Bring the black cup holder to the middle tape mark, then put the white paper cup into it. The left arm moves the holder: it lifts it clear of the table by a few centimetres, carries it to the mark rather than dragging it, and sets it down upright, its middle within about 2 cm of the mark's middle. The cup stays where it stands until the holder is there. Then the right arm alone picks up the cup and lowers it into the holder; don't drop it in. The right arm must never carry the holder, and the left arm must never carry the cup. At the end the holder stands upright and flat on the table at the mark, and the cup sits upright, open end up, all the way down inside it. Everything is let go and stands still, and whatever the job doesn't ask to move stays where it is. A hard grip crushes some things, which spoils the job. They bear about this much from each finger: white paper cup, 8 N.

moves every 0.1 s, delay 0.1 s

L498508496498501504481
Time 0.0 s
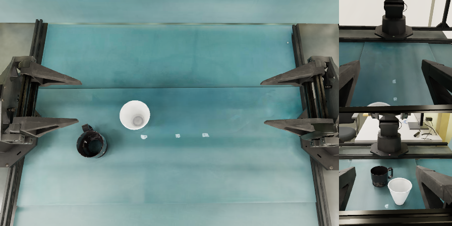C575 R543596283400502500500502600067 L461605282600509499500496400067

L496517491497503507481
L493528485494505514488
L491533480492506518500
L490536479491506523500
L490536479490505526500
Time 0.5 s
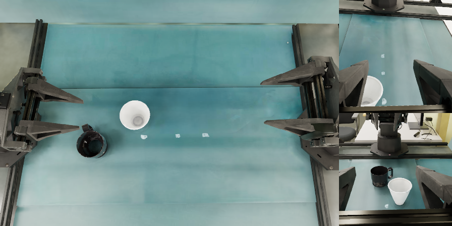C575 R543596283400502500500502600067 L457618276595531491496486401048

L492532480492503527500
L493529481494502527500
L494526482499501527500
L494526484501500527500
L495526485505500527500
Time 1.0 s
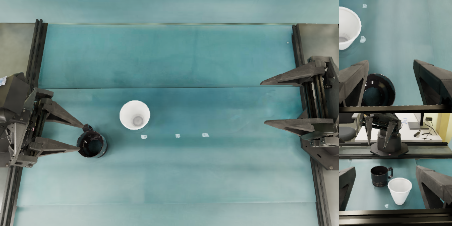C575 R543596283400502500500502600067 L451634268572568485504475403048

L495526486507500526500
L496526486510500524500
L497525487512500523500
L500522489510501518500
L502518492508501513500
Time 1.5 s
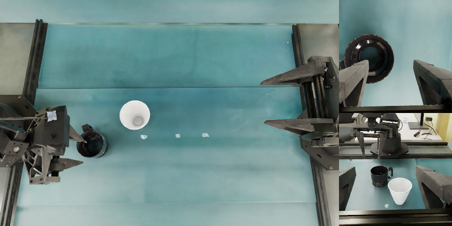C575 R543596283400502500500502600067 L447648263539592497512492401048

L504508496505500505500
L504500497
L504495498
L504494499
L504494499
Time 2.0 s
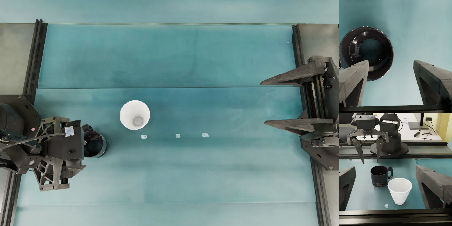C575 R543596283400502500500502600067 L447651262534594501512497401048

L504494499
L504494498
L502496499
L501497499
L500498500
hold
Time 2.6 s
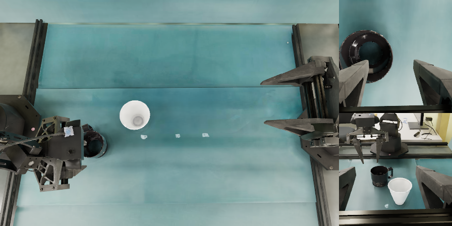C575 R543596283400502500500502600067 L448650262535594501512497401048

hold
hold
L501512500
L502525499
L502536500
L500541502
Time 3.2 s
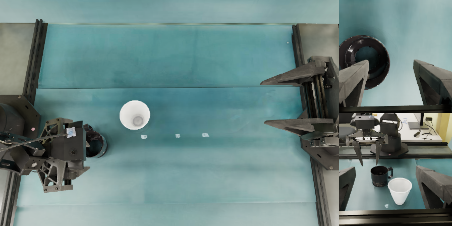C575 R543596283400502500500502600067 L450655261537593500512495401048

L498534503
L497527504
L496517505
L495511505
L495508506501499503500
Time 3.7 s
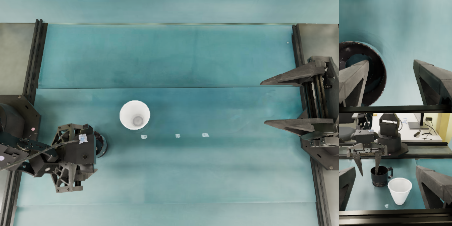C575 R543596283400502500500502600067 L451663260537593500511496401048

L494507506501499503500
L494507506
L495505504
L497504502500500501460
L498502501500500501460
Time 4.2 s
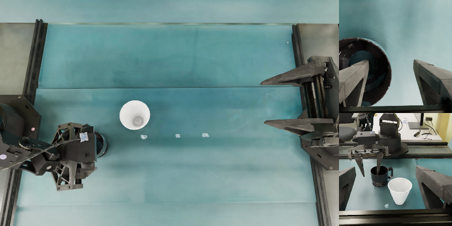C575 R543596283400502500500502600067 L450664262535594501512496401025

L500500501500500500466
L500500501500500500485
hold
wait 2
L500495500
L500490500
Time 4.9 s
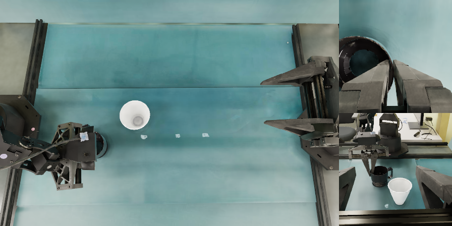C575 R543596283400502500500502600067 L450664262535594501512496401003

L500479500
L503469499
L506465497
L506467496
L506476496
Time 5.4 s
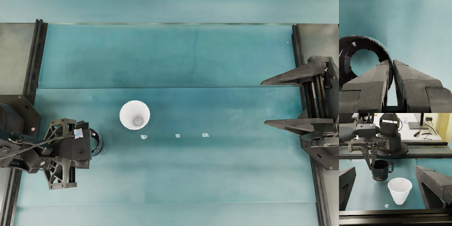C575 R543596283400502500500502600067 L448656263533594502512498401002

L506485496
L505491496
L506492496
L506492496
L505493496
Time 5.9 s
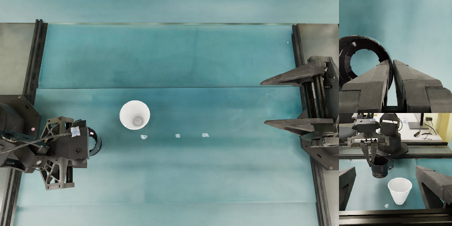C575 R543596283400502500500502600067 L449653262533594501513497401002

L505494497
L503496498
L501498498
L501499499
hold
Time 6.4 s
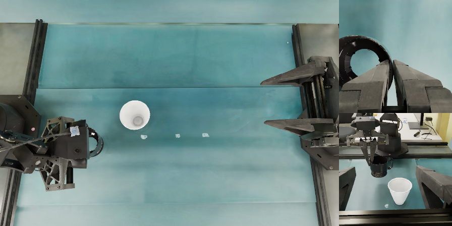C575 R543596283400502500500502600067 L450652262535594501513496401002

hold
L510500493
L519500486
L537501476
L550501468
L564500468
L570500472
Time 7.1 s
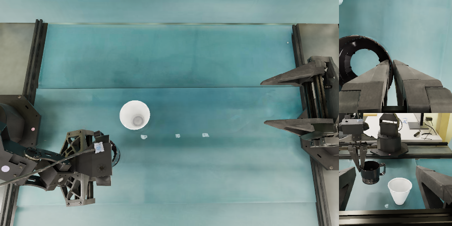C575 R543596283400502500500502600067 L470651250535594500511496401002

L573500489
L575500505
L570499532
L562499549
L551504555
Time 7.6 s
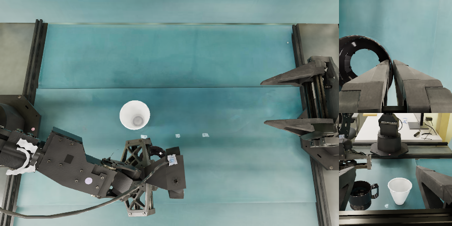C575 R543596283400502500500502600067 L498651254535594500510497401002

L543509551
L528517533
L517522520
L509520508
L505516503
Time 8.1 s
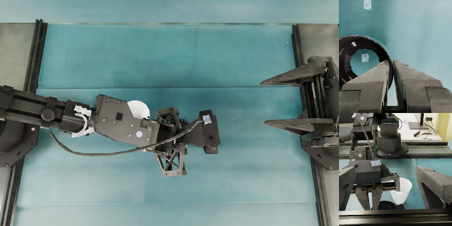C575 R543596283400502500500502600067 L509660268534594500512496401002

L502512502
L501510503
L499506503
L497504503
L497502504
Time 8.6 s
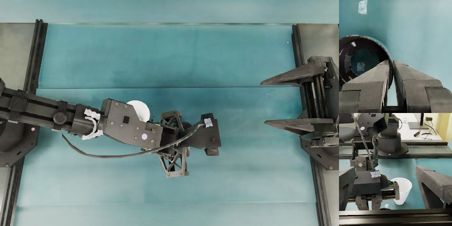C575 R543596283400502500500502600067 L511663268535594500511496401002

L496502504
L496502504
L497501503
L498500503
L499499503
L499498501
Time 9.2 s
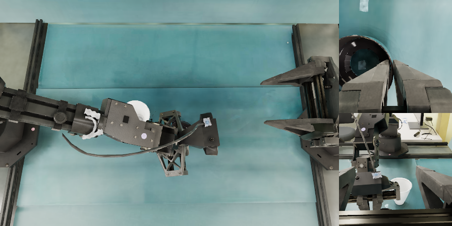C575 R543596283400502500500502600067 L510664269534594500512496401002

L500497500
L501498500
L500498500
L500498500
L500498500
L500498500
L500498500
L500498500
L501498499
L501498500
L501498500
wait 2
L501499500500501500524
L501499500500501500524
L501499500500500500517
L501498500
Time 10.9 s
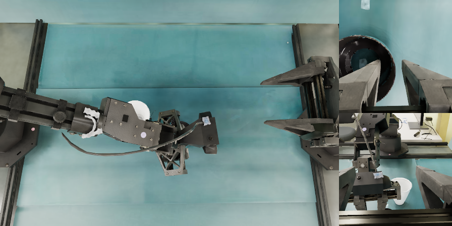C575 R543596283400502500500502600067 L510664269534594500512496401024

L502498499
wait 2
L499492500500500498500
L497484500500500497500
L487468501500501495500
L476459502499501494500
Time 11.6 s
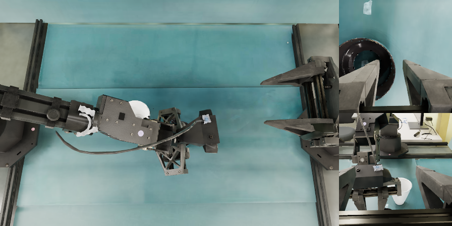C575 R543596283400502500500502600067 L509657269538592500512495401024

R492505503500501495462 L458456506499503493540
R484511506499502490462 L443459509500504492540
R470517511498504482476 L435464513500504491528
R460521516498505477495 L432468515501505490509
R454525519497506473500 L431473515501505487500
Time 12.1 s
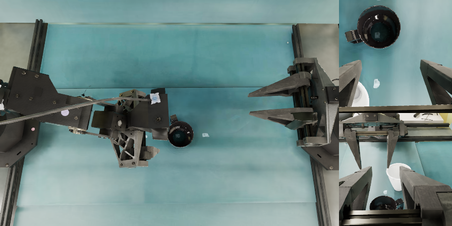C575 R532605286404527503504503600030 L485633274555583497503494400065

R451526520497506471500 L430475515501504485500
R450525521495505470500 L433477514501502482500
R450525520495504471500 L436479513502501481500
R448525521492503471500 L450487510501499484500
R447525521490502472500 L462494508501499487500
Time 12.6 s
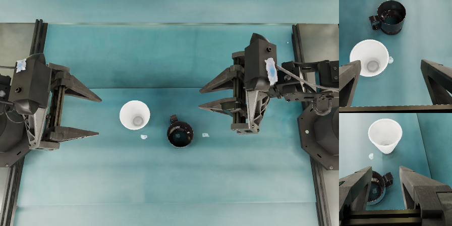C575 R512620293425566504511506599030 L460618280577563497500495400065

R444527521487499474500 L480505504501500495500
R441529522485497475500 L492511502
R440530521485495480500 L500515500500500504500
R442529519485494484500 L502515500500500505500
R454522514489495491500 L502515499500500505500
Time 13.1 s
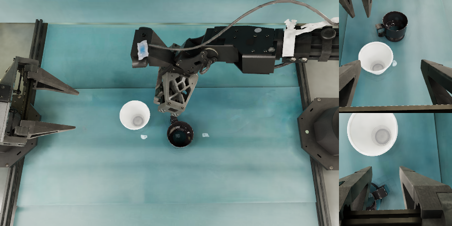C575 R487640301458590485511522597030 L455615281583556497499496400065

R466515509492496496500 L502516500500500505500
R479500505497498501500 L501513499499500504500
R488489503499499503500 L501508499
R493481503500500505500 L501503500
R495480503500500505500 L500502500
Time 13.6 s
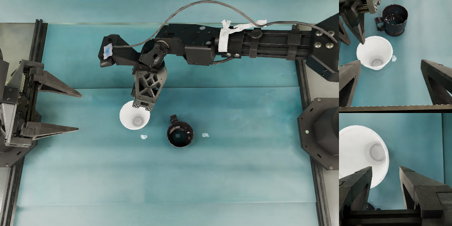C575 R480650302466591477510528596030 L455619281580559497500496400065

R495479504501500505500
R495480504501500504500
R496481503501500504500
R498484503501500503500
R498488502
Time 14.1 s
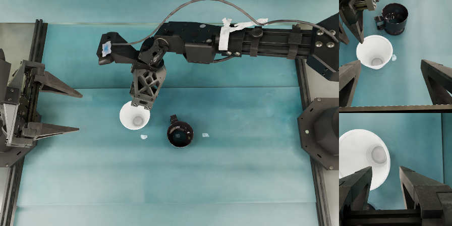C575 R479647303464590477509528596030 L455619281580560497500496400065

R499492501
R500496501
hold
hold
hold
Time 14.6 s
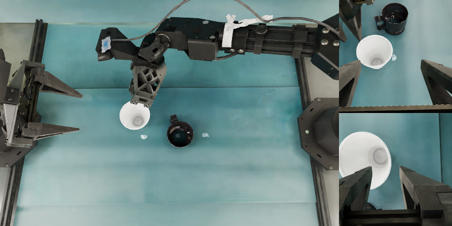C575 R479645303463590478509527596030 L455619281580559497500496400065

hold
R498510498
R496520497
R495528495
R496537493
R499537491498500497500
R501533490498500496500
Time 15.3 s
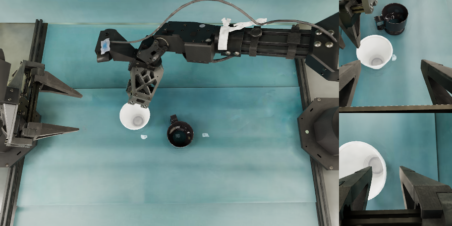C575 R476649304459589479509527596030 L455619281580559497500496400065

R503526491499500496500
R504521491499499496500
R505518493499499497500
R506518494499500496500
R505517494498500496500
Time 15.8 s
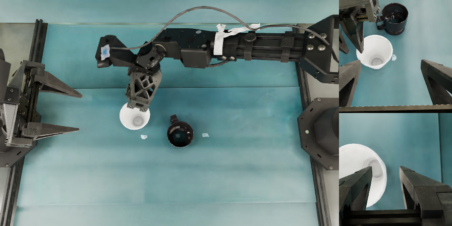C575 R475651303459589479508526596030 L455619281580559497500496400065

R505517494498500496500
R504514494499500497500
R503508496
R501505497
R501502500
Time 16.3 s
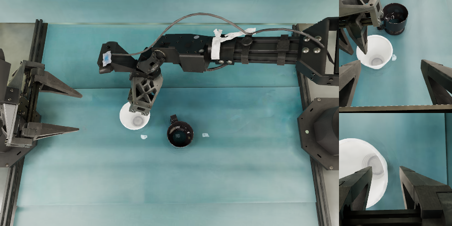C575 R476655301462590478509527596030 L455619281580559497500496400065

hold
hold
hold
hold
R500500501500500500475
R499499501500500500475
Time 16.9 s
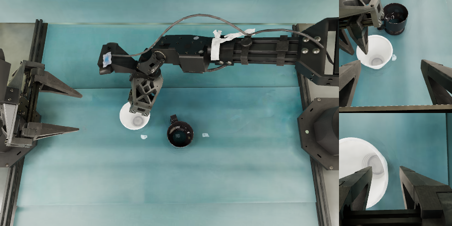C575 R477656301462590478509527596018 L455619281580559497500496400065

R499499501500500500488
hold
hold
hold
R499494500
R499488500
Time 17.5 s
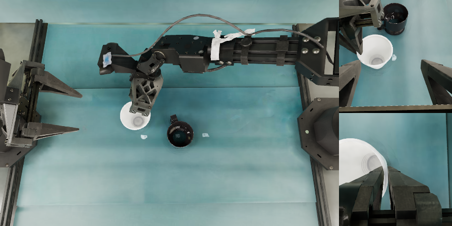C575 R477656301463590478509527596003 L455619281580559497500496400065

R499475501
R497461502
R496454501501500503500
R496451501501500504500
R497464501501500504500
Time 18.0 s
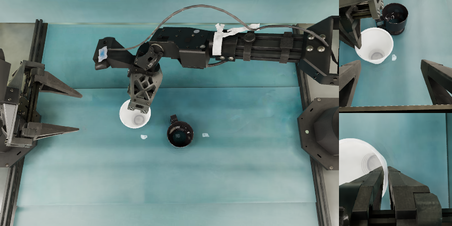C575 R477647301465591477510528596003 L455619281580559497500496400065

R497475502501500504500
R497482502501500504500
R497483501501500504500
R497483501501500504500
R497484501501500503500
R497487500
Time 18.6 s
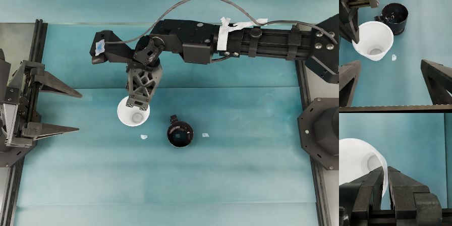C575 R477643301463590478509528596003 L455619281580559497500496400065

R498493500
R499497500
hold
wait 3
R503489499
R508479497500499500500
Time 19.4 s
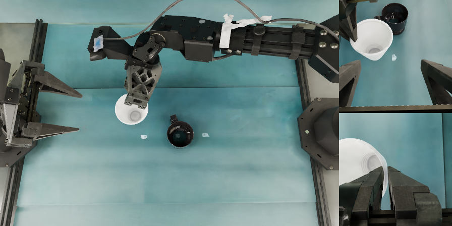C575 R477641302463590478509527596003 L455619281580559497500496400065

R527474488501497500500
R544475480501496500500
R560491471501494499500
R567506467501493499500
R557527472501495498500
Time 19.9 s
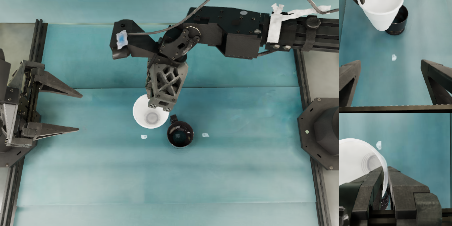C575 R495629294461590478504525597003 L455619281580559497500496400065

R544540478500497497500
R526547488500498497500
R514546494499499497500
R507540497499499497500
R506539497499499496500
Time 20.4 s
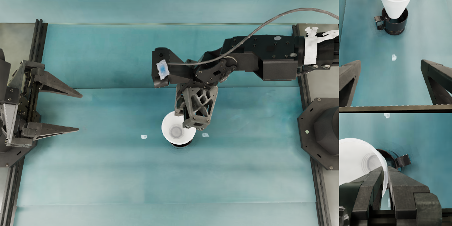C575 R504640289460589478501525597003 L455619281580559497500496400065

R506537498499499495500
R506535498499500495500
R507531498499500495500
R508529498499499495500
R508525497499499495500
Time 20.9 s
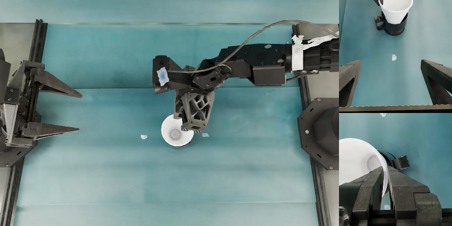C575 R504647289460589478501525597003 L455619281580559497500496400065

R508522498499499495500
R508520498500499495500
R508520498500499495500
R507519498499500495500
R507519497499500495500
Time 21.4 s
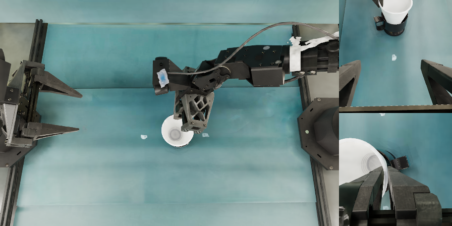C575 R504648289461589478501524597003 L455619281580559497500496400065

R506514497499500496500
R504509498
R502505499
R501502499
hold
